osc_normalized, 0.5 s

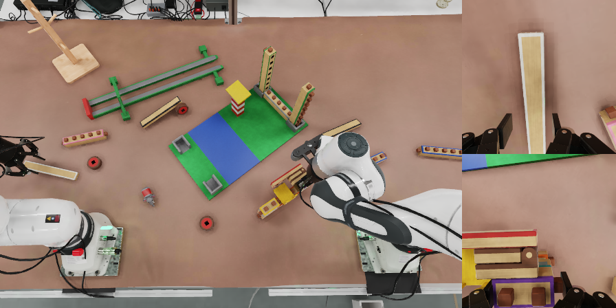R 167 -249 84, 4 2 -100, 54 -84 0, 75. L 242 745 63, -6 -25 -97, 97 -24 0, 51. Camera -87 15 1036, 35 1 -94, -1 -100 -1

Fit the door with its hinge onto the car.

[-0.001, 0.012, -0.013, 0.000, 0.000, 0.000, 0.19, 0.000, 0.000, 0.000, 0.000, 0.000, 0.000, -0.17]
